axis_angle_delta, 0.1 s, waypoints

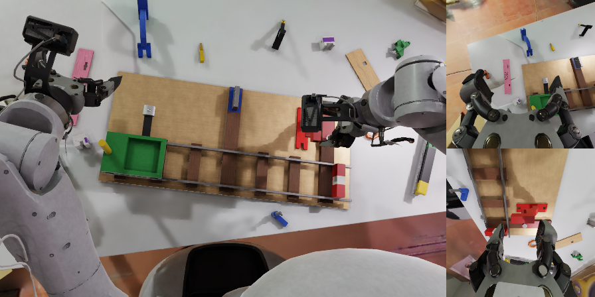R 376 -137 134, 3 26 -97, 99 -12 0, 67. L 458 354 228, 79 -19 -58, -25 -97 -2, 121. Camera 155 195 868, 23 -14 -96, -3 -99 14

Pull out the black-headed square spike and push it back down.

right position: 0.3 -0.2 0.7; rotation: 0.84 0.38 -0.38 0.4; gripper: 6.8
